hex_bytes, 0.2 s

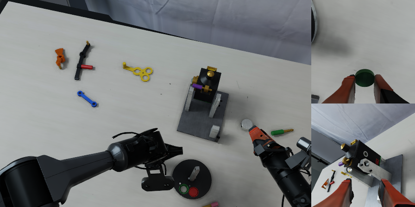R 259 713 251, -32 26 91, 66 75 1, 32. L -12 838 229, -2 98 19, -100 -1 -6, 22. Camera 895, 0 91 42, 100 0 0

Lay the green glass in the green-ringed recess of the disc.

800800800800800800AC98DE8D27667837EE838FFF
